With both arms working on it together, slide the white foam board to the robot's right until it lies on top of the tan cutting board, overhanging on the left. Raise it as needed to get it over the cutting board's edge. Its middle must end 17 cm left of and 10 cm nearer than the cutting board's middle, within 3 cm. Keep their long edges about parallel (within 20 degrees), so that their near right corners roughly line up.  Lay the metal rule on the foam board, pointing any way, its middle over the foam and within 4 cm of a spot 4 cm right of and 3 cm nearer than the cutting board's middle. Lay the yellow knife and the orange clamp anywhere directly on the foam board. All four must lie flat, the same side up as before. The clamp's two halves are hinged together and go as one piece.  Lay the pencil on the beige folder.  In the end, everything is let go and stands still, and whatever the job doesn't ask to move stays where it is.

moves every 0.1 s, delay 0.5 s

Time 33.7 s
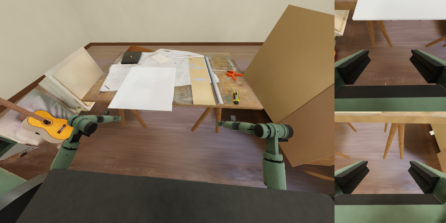C550 R594670365506577564600500492077e600648248 L396671381505577564600500492077e376646263 E505550

R500482500e500483500 L500483500e500483498
R500483500e500483500 L500483500e500483498
R500483500e500483500 L500482500e500483499
R500482500e500483500 L499482500e500483499
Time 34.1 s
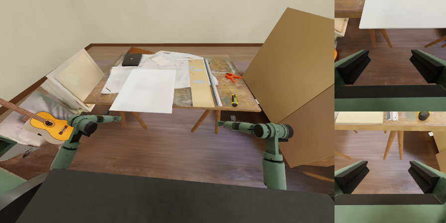C549 R594666364506577564600500491077e599644247 L396666381505577563600500492077e375641263 E505550

R500482500e500483500 L500483500e499483498
R500482500e500483500 L500483500e499483498
R500483500e500483500 L499483500e500483498
R500483500e500483500 L500482500e500483498
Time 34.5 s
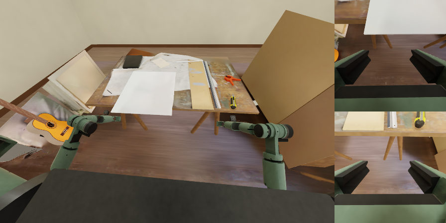C549 R596667363506577564600500491077e601644246 L398667380505577563600500492077e377642262 E505550

R500482500e500483500 L500482500e500483499
R500488500e500489500 L500489500e500489498
R500496500e500496500 L500496499e499496498
Re500499499 Le499499498
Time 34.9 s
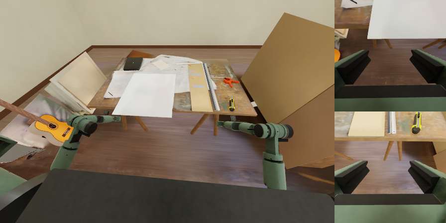C549 R594664364506577564600500491077e599642247 L396664380505577563600500492077e375639263 E505550

Re500499500 Le500500498
Re500499500 Le500500498
Re500499500 Le500499498
hold
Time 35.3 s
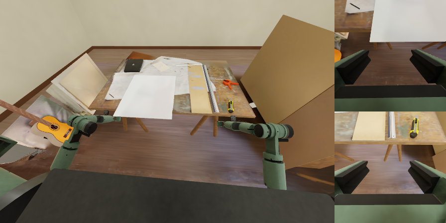C549 R594663364506577564600500491077e599641247 L397664382506577564600500491077e374638264 E505550

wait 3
R500495505 L501496505
R501492510 L501492510
R501481517 L501480518
R502471522e508495542 L502471523
R501458523e509491552 L502457523
R502448521 L502448521
R501446518 L502446519
R500449515 L501448517
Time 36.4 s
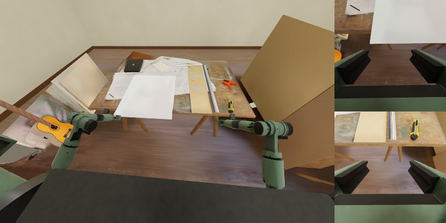C549 R593661366506577564600500491077e598641250 L397662384506577563600500491077e374638267 E505550

R500460512 L500459512
R500470509 L501469509
R500481506 L501480506
R500489503 L500488504
